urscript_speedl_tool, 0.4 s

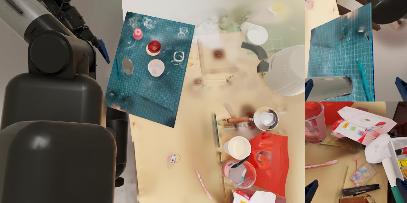R 125 781 -337, 77 60 21, 26 -1 -96, 101. L -216 873 319, 47 57 -67, -68 72 13, 101. Camera 955, 0 99 17, 100 0 0

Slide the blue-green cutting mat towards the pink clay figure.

speedl(in_tool([0.000, 0.000, 0.000, 0.00, 0.00, 0.00]), a=5) # right
rq_move(0) # right
speedl(in_tool([0.146, -0.016, 0.197, 0.04, -0.03, 0.08]), a=5) # left
rq_move(0) # left
